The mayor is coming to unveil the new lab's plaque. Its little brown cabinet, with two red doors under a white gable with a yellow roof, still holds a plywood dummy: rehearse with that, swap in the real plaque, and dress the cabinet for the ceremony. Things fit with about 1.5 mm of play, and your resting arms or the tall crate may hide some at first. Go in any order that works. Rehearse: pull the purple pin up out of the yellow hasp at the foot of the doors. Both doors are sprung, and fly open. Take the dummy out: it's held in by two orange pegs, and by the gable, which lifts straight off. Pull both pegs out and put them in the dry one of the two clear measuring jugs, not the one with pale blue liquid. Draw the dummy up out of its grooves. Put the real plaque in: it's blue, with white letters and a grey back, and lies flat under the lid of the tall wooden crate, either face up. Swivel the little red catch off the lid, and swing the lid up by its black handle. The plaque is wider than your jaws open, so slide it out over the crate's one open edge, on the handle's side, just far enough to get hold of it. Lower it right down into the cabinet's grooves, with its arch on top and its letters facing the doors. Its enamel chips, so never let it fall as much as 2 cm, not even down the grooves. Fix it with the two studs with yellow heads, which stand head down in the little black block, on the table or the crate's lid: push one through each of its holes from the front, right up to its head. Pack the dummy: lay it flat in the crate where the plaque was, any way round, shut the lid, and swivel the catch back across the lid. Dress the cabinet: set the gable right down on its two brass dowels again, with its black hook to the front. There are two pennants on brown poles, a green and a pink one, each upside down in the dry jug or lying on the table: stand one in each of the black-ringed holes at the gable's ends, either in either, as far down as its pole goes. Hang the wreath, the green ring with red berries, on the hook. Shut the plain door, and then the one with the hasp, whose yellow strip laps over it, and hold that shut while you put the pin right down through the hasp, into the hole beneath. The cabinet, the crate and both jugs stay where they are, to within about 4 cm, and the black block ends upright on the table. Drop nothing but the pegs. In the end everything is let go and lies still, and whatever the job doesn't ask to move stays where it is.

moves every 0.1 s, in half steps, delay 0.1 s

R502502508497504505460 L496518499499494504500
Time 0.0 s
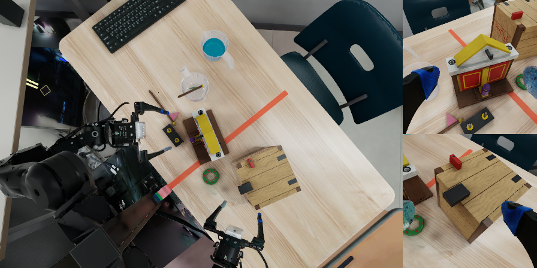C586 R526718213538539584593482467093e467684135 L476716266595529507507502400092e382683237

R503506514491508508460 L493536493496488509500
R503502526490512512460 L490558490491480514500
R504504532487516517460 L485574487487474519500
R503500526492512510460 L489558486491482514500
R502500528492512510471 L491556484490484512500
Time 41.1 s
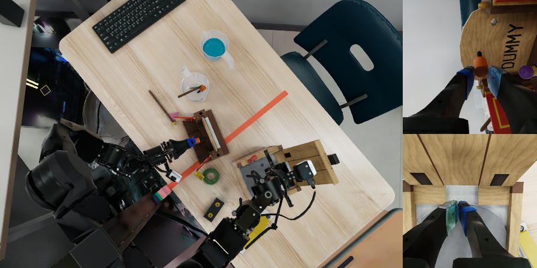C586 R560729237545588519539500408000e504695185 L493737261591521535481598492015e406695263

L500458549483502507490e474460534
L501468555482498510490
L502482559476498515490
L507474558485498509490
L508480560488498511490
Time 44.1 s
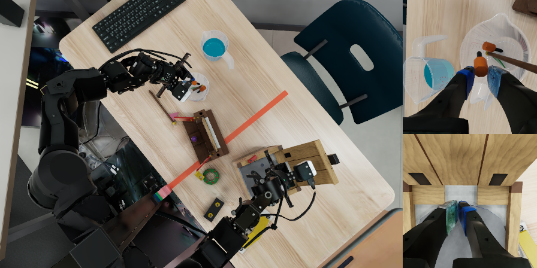C586 R560729236545588518539500408000e503696186 L491742307562579499440546435015e416678284

hold
hold
hold
R509516502 L500500500500500500526
R518532507 L500500500500500500526
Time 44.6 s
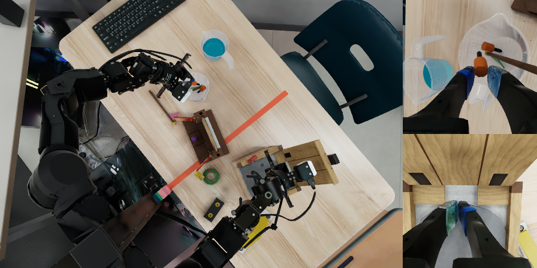C586 R561730236545587519539500408000e503696186 L491742307562579499440546435017e416678284

R513536504 L500500500500500500519
R509526502
R502520502
R496522499 Le502486508
R484524493 Le502484510
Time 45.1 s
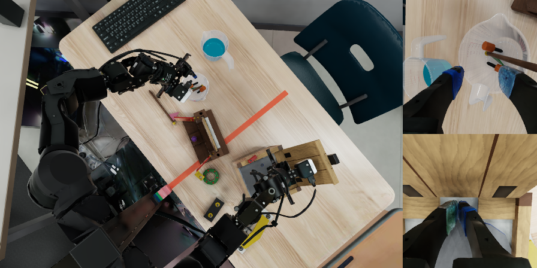C586 R563735237546587519539500408000e502696188 L491743306562578498440546435039e416678284

R478528490 L496500503
R467530486 L499498504
R455532480498502509500
R449532478496502511500
R446534476494500513500
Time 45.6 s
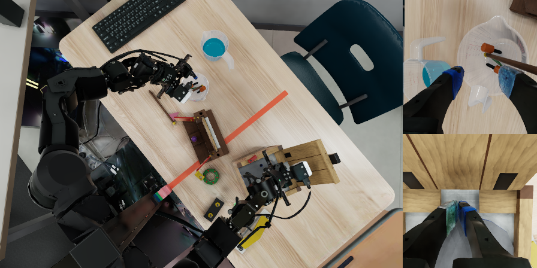C586 R561735237550584521539500408000e499698185 L491743306562579498439546435039e416676285

R444536474494500513500
R444538474494500513500
R453538479493498514500
R464536483493498514500
R471528485491500516500
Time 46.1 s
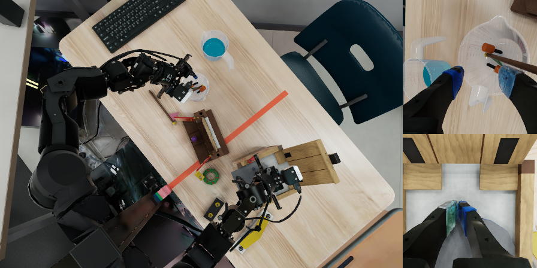C586 R556735235551583523539501408000e495700182 L491743307562579498439546435039e417676285

R473518487491500516500
R477508488493500514500
R484500491496500509500
R491484496497500507500
R496468499
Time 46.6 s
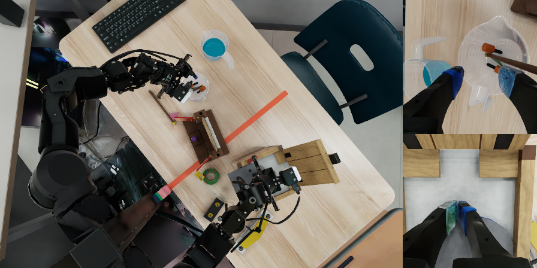C586 R552735233545587520538501408000e496700181 L491743307562579498439546435039e417676285

R496456493495496493532
R497452484493492485532
R486466472487488478522e479510478
R478482462480484473500e463516467
R467492468479482476500
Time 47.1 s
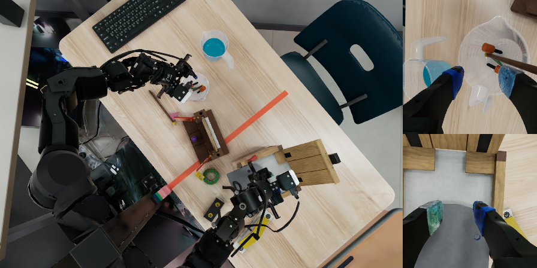C586 R549726227554583514544486411032e494701176 L491743307562579498439546435039e417676285

R471486475480482471500
R469490486480480471500
R468492494478480472500e462508481
R468492504478478472500e455510491
R462496514481478475500
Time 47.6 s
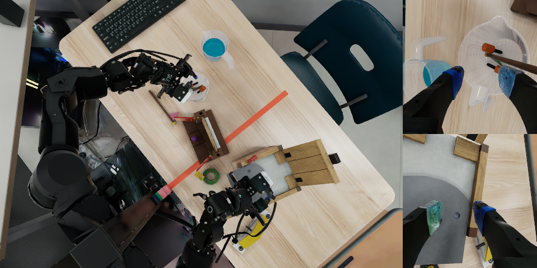C586 R543724222571569508549459423032e487703169 L491743307562579498439546435039e417676285

R464496515483478475500
R465494517483478475500
R466494513480478473500e461502489
R465496509480478473500e456502484
R461502500481478475500
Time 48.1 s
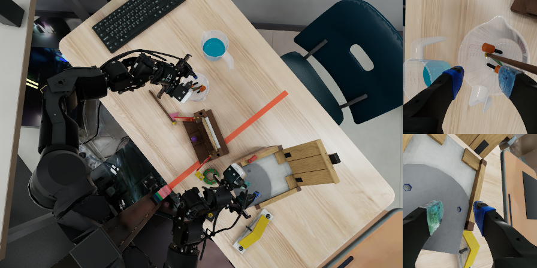C586 R535721224585551512548434441032e479703166 L491743307562579498439546435039e417676285

R466498493480478473500
R470502482480478473500
R471502479480478471500e477484454
R473510475480480471500e475482456
R472518473480482473500
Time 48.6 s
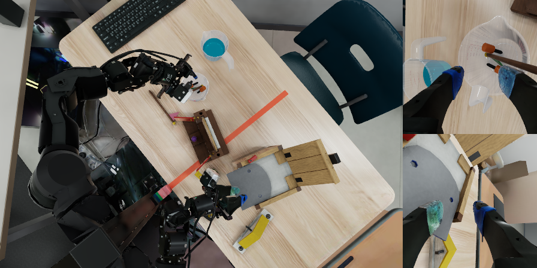C586 R527720221593531521537415463032e474701156 L491743307562579498439546435039e417676285

R477522478478480472500
R478530484478480474500
R480536492478480474500
R481540498476480474500
R488530500485486485500
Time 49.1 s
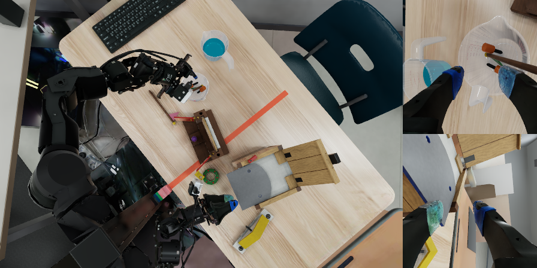C586 R523726216594511532517403483032e472698150 L491743307562579498439546435039e417676285

R493526504490490490500
R492518510491490485500
R491522508489490488500
R493520507494492491500
R497514507496494493500
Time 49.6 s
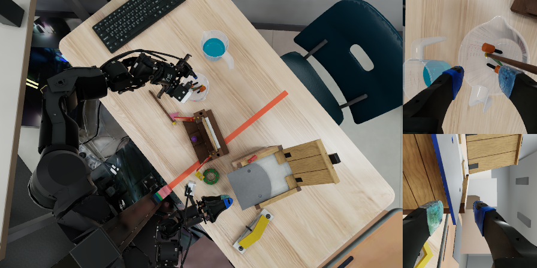C586 R520732217592504539506400495032e473699152 L491743307562579498439546435039e417676285

R495512507495494493500e522504510
R495512507495494493500e527504511
R498512509494492491500
R499510504495494493500
R498506502
